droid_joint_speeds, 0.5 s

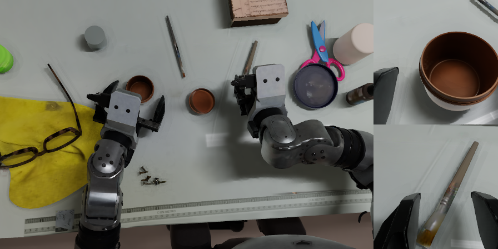R joints -65 -19 52 -11 103 26 -89, 331 27 31, 78 12 -62, 15 -99 0, 39. L joints -1 49 24 -27 -48 54 -16, 303 230 15, 83 -29 -48, -33 -94 1, 81. Camera 150 200 698, 14 -8 -99, 0 -100 9

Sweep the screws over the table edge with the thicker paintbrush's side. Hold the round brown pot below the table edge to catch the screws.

[0.12, 0.08, -0.06, 0.04, -0.14, 0.09, 0.04, 0.53, 0.00, 0.00, 0.00, 0.00, 0.00, 0.00, 0.00, 0.00]
